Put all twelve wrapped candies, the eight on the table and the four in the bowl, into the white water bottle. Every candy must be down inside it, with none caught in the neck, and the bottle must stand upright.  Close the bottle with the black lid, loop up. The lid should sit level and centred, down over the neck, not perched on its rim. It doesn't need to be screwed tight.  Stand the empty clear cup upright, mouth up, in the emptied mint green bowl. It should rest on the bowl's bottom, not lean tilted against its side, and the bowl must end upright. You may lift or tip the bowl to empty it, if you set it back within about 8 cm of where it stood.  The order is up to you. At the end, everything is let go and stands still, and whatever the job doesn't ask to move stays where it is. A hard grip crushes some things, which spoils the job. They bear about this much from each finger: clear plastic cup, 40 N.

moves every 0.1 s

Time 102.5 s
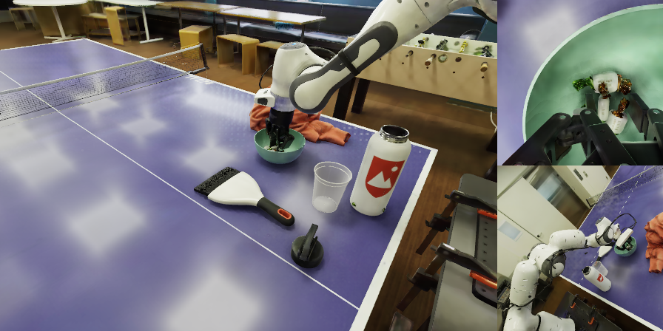C535 R526626450497599510547511413033e611500386

R501499500500500500461
R501499499500500500471
R501499499500500500482
R501499499500500500489
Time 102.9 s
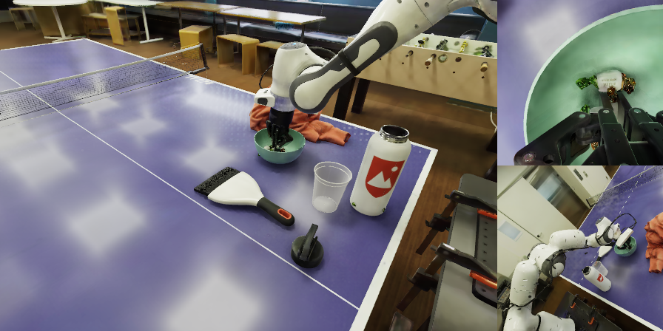C535 R526626450497599510547511413011e611500386

R501499499500500500489
R501499499500500500489
hold
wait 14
R502486498
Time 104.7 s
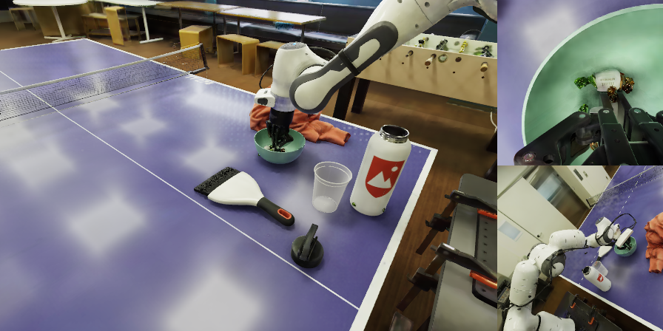C535 R526626450497599510547511413011e612499386

R503473497
R508449490
R513429482
R524417469497500499490
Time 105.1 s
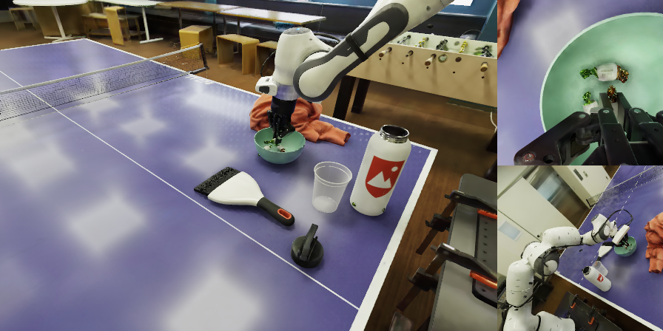C535 R526614449496599513547514413011e615490383

R535411457495500498490
R547416445494500497490
R556422438493500497490
R563431431493499497490
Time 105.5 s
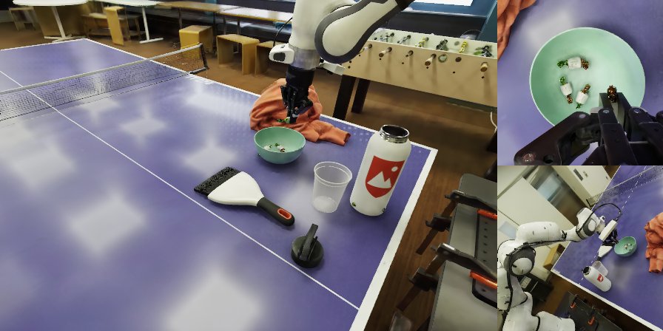C535 R536590438496599510545511412011e625468374

R567437429493498497490
R569442427494497497490
R570444427495497497490
R570448427496497498490
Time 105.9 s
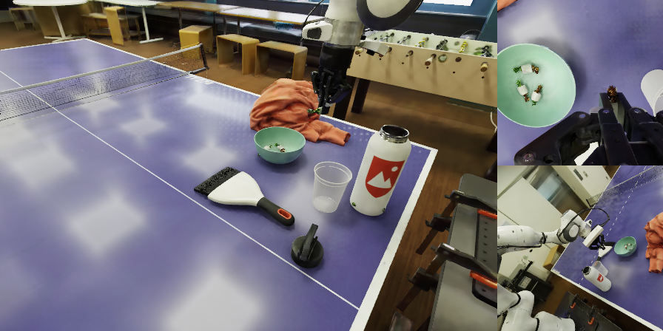C535 R554575419498600503545504411011e637450353

R570451427497496498490
R570457427498496498490
R569462428499496498490
R559478437501496499490
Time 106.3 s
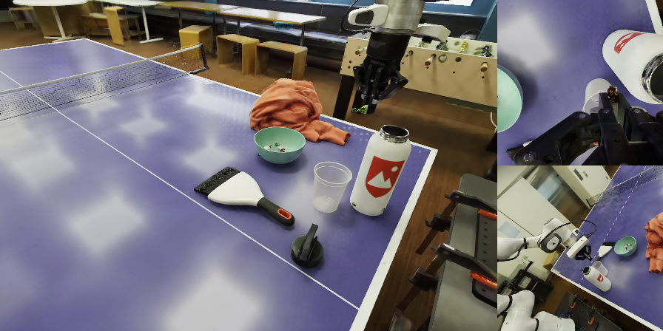C535 R575565399501600499544498410011e642441322

R548492446501495500490
R528505462501495502490
R512513475500495502490
R497509488499494503490
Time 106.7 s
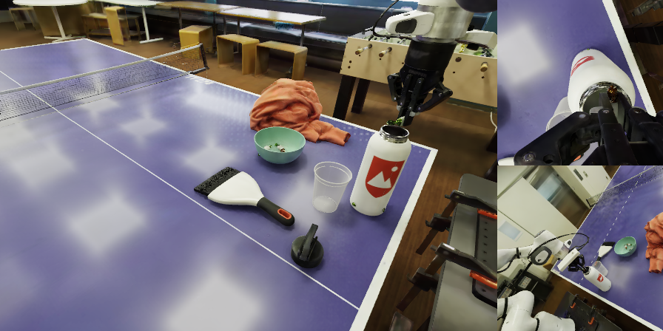C535 R588568387504600501543499410011e646442303

R488504495499494504490
R482499498498494505490
R481497498498494505490
R481497498498494504490
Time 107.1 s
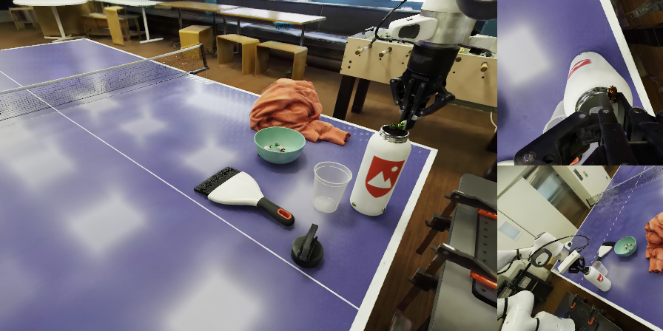C535 R589569387503600502544500410011e646442302

R481497498498494504490
R483497499498495504490
R485497499498497503490
R489498501498498502490
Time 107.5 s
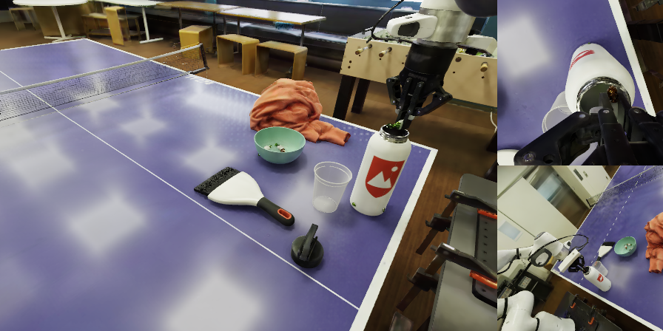C535 R586568386501600501547501412011e646442302

R492498501
R496499501
R499500500
hold
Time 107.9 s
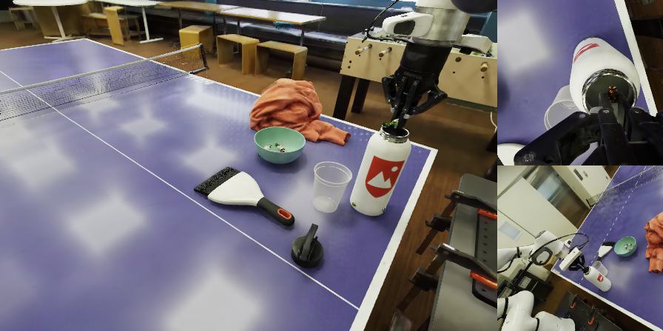C535 R584568387499600500548500412011e645442304

R503500500
R503499500
R503499500
R503499500
R503499500
R502499500
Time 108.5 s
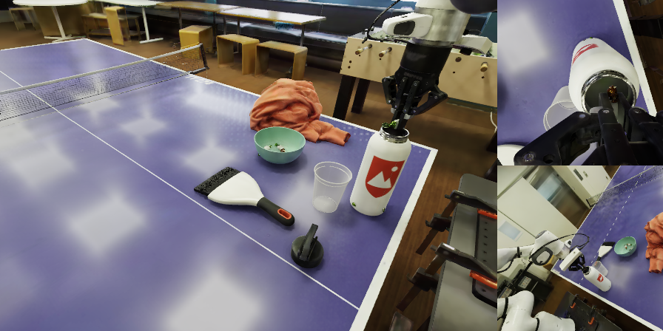C535 R584568387499600499548500412011e645442305

hold
hold
hold
R501499500501500499527
R501499500501500499527
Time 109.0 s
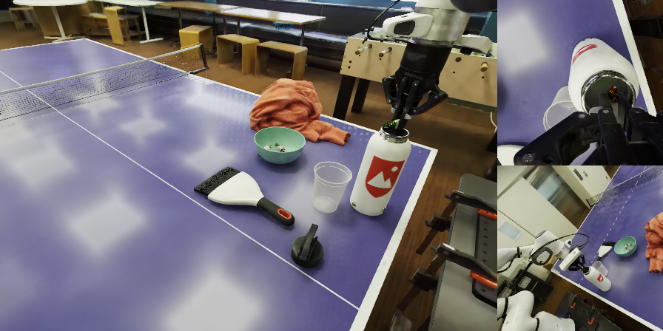C535 R584568386499600499548499412016e645442304

R501499500501500499526
R501499500501500499517
R501500500501500500507
hold
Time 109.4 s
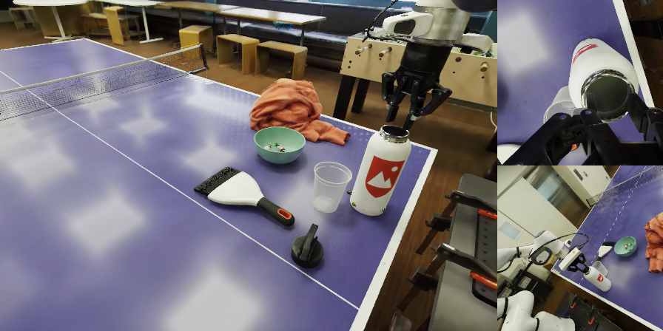C535 R584568386500600500548500412038e645442304

hold
hold
hold
hold
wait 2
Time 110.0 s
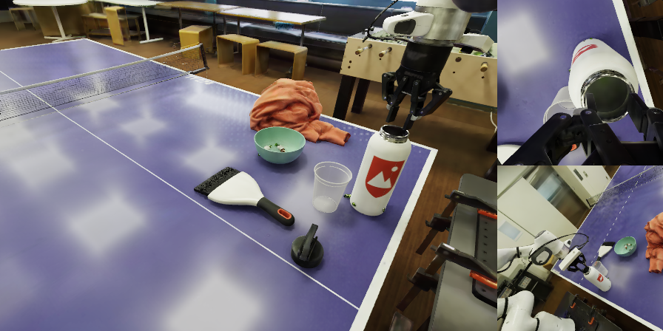C535 R584568386500600500548500412038e645442304

R495492506500501500500
R489483512500502500500
R471484531502513500500
R455488547502523499500
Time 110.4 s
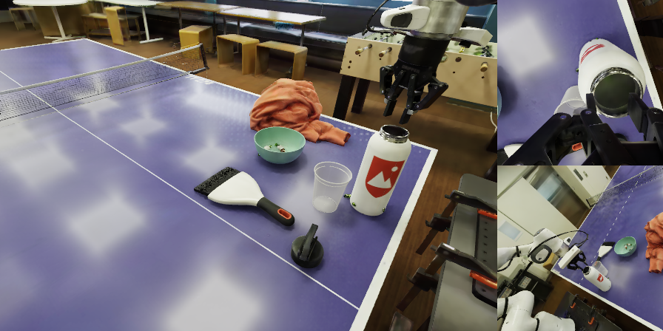C535 R582564391500600503543503410038e644442306

R442501557502533499500
R435514559501538501500
R444518547499531504500
R443523546499534507500
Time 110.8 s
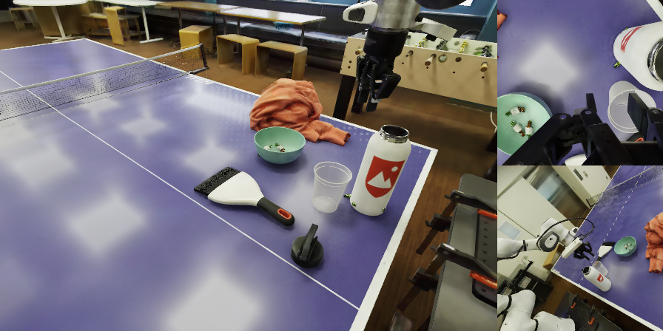C535 R570565405505599509512509401038e640441325

R444524546500537507500
R454519537500530506500
R451523538500533506500
R450526541501537506500
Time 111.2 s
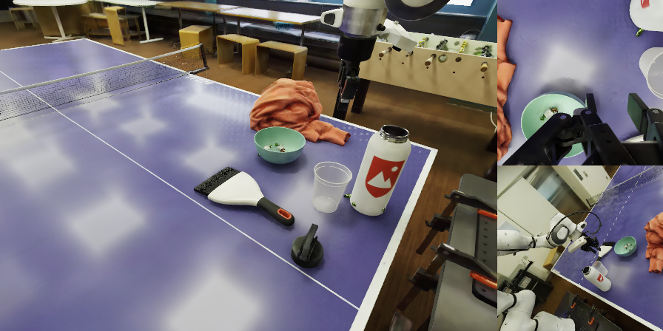C535 R559569415503599511479512403038e639446346

R447531546503543505500
R446536549503546505500
R446543551503547505500
R447548554504548505500
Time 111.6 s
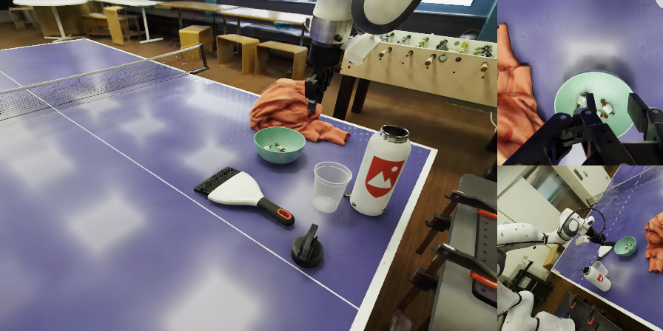C535 R545575428502599516438513422038e632455361

R450557556505546504500
R452565557505545504500
R462570550504537503500
R471572543503530502500
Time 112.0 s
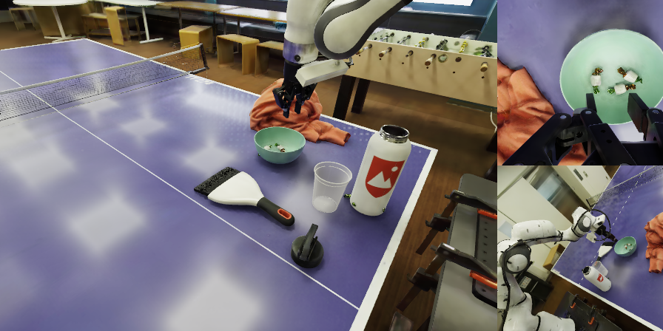C535 R533589441503598519411511455038e621469372

R482563533502518500500
R488553525502510499500
R492536518502505499500
R495523513502503499500
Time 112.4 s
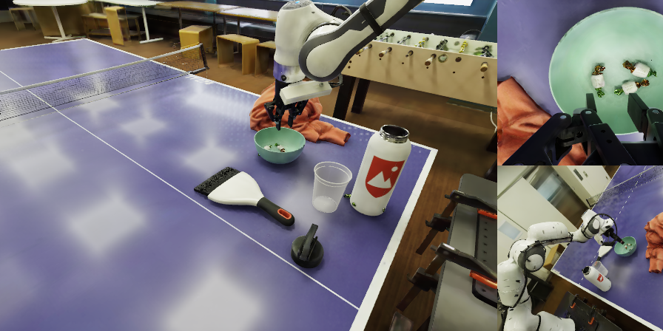C535 R530602447504598518407510465038e615479378

R496514509502502499500
R498511507502501498500
R499511505502501498500
R500513504502501498500
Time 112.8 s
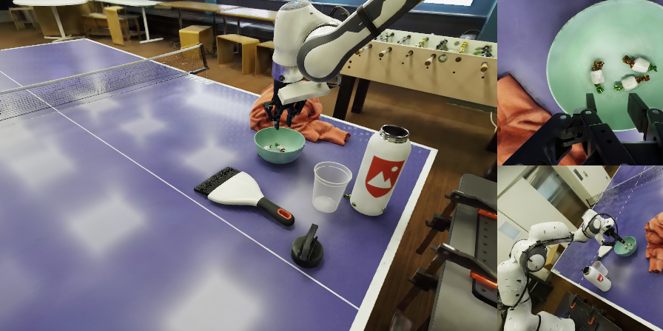C535 R529602448504598519406511466038e614481378

R501513503
R500510502
R499505502
R499501502
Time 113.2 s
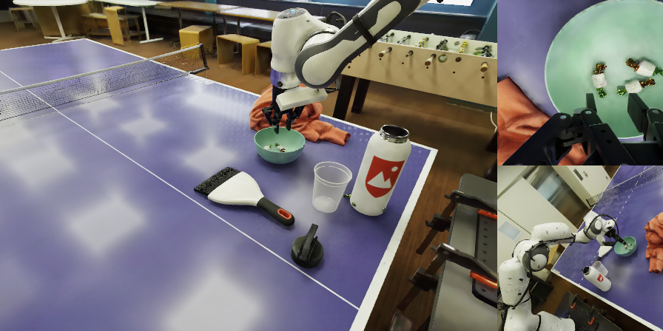C535 R529605448506598520406512467038e612483378

R500498501
R501497500
R501498499
R501498499
R501499498
R501499498
R501499498
R501499498
R501499498
R502512501500498500500
R502526504500496500500
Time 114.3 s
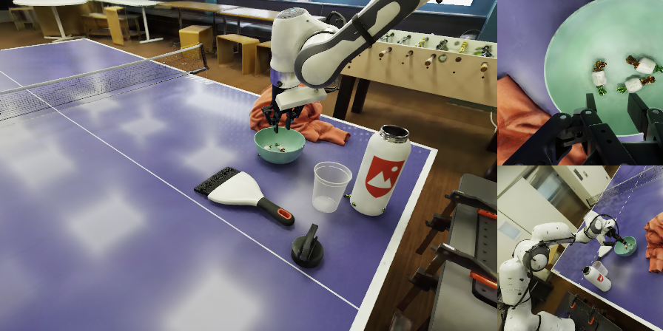C535 R529606449506598521406512467038e612484379

R503540507500495500500
R502550509500494500500
R501548509500495500500
R498541510500496500500
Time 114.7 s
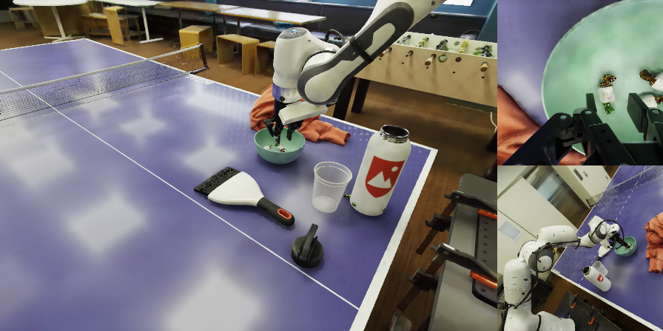C535 R532617450505598521407513465038e611489381

R495533511500497500500
R494527511
R493518510
R494512508500497500500
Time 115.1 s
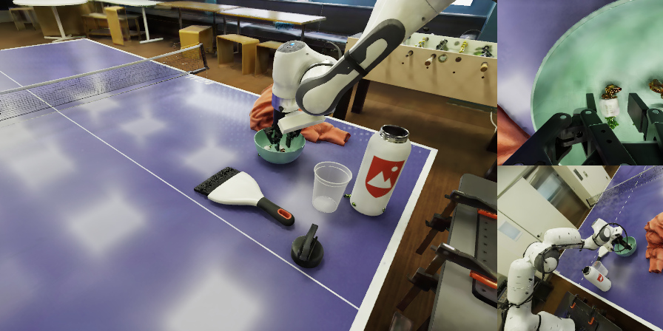C535 R531624451506598521407513465038e609494382

R495507507500497500500
R496505506500497500500
R496505506
R497505505
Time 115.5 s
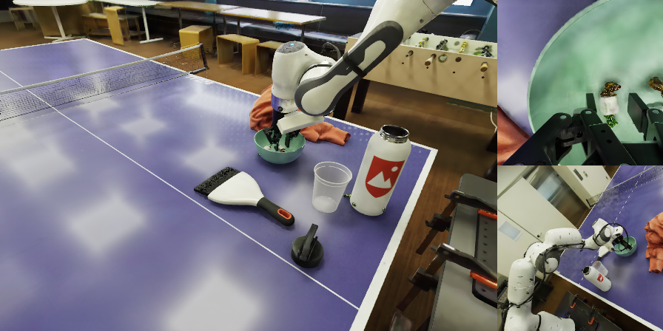C535 R531624452505598521408513464038e609495382

R497505504
R498505502
R499503501
R499501500500500500462
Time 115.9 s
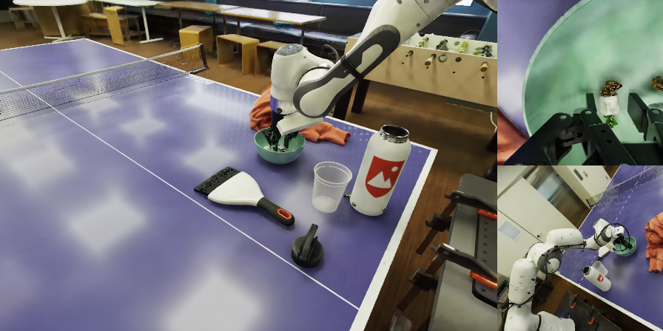C535 R530626453505598521408513462036e608497383

R500499499500500500462
R500498499500500500465
R500498499500501500476
R501498499500501500483
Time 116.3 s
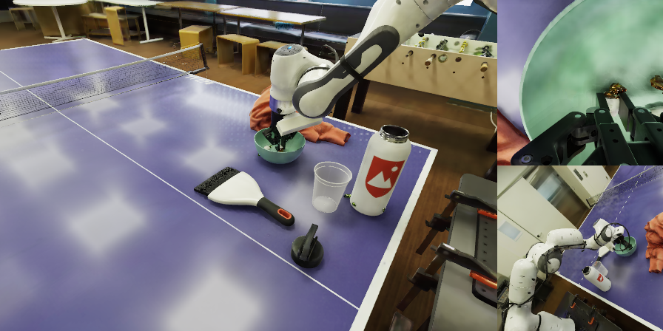C535 R530626453505598521409513462017e608497383

R501499499500501500483
R501499499500501500483
R501499498
R501499498
R501499498
R501498499
R501486496
R501473492
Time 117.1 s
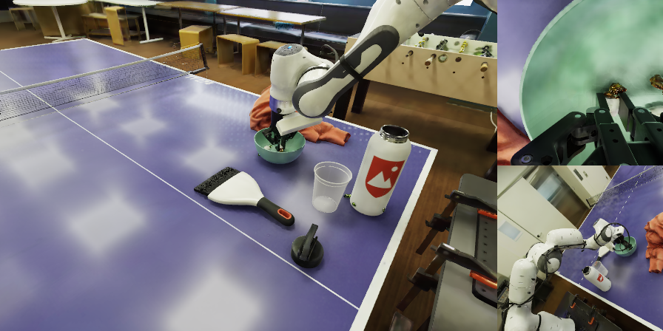C535 R530625453505598521408513462017e608496382

R505449483499500500490
R510430473
R522417459496500499490
R534411449494499499490
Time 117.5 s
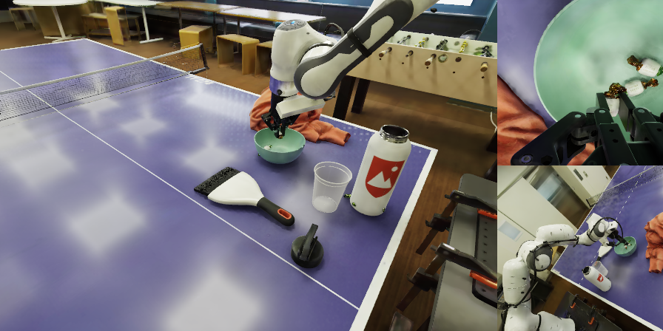C535 R528608449502598521407510463017e611484378

R549415439493499499490
R561421434492498498490
R570431429492497498490
R574437426492497498490
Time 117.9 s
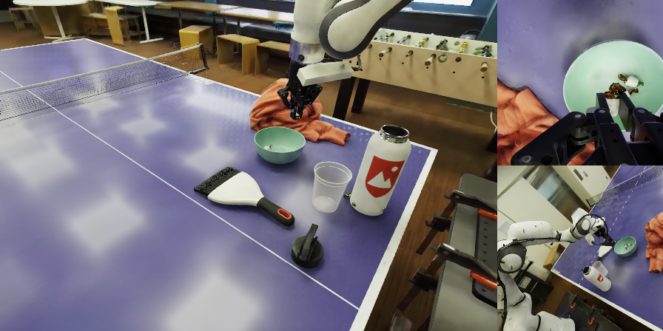C535 R539585434501599514407506464017e624462366

R576443424492497498490
R577447423493497498490
R579451422494497498490
R580455422495496498490
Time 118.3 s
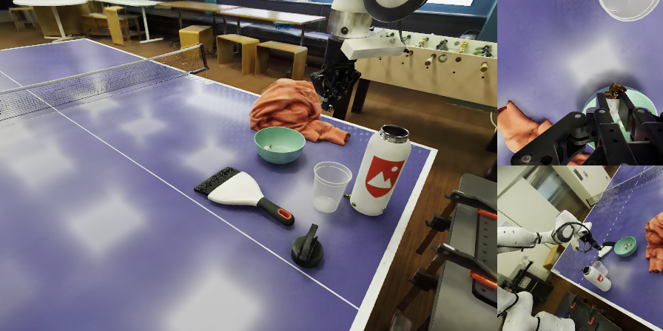C535 R555570414498600504407500464017e636447345

R581463423497496498490
R580469425498497498490
R572487434500497497490
R564502443501497497490
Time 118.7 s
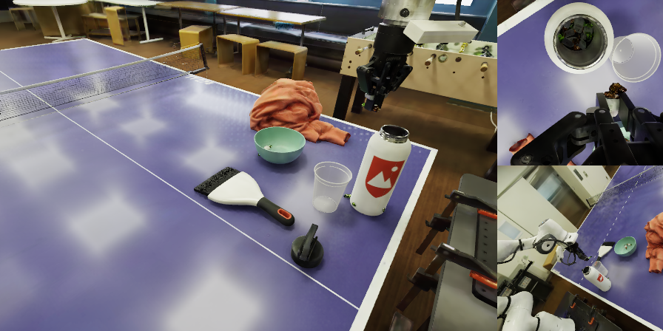C535 R574562394498600499407498463017e645440318

R546515461502497498490
R531522476501497498490
R517518490502497499490
R508512497501497499490
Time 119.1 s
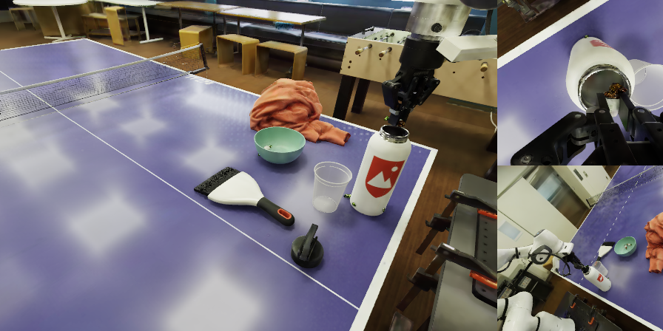C535 R583566386500600499407499464017e649441307

R503506499501497500490
R501503500501496500490
R501502500501496500490
R501502500500496499490
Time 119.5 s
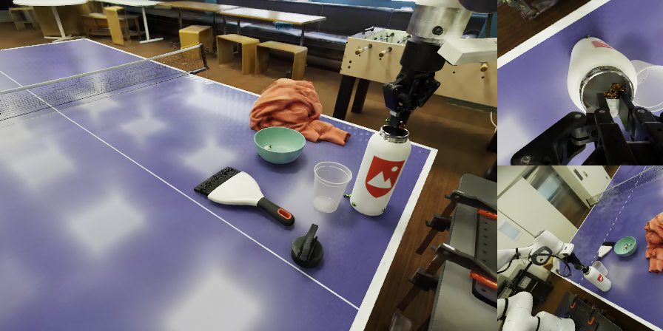C535 R583567386499600500407499463017e649441307

R501502500
hold
hold
hold
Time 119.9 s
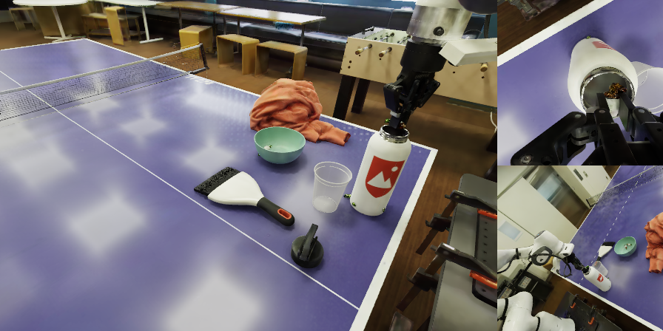C535 R583567386500600500408499461017e649441307

hold
hold
hold
hold
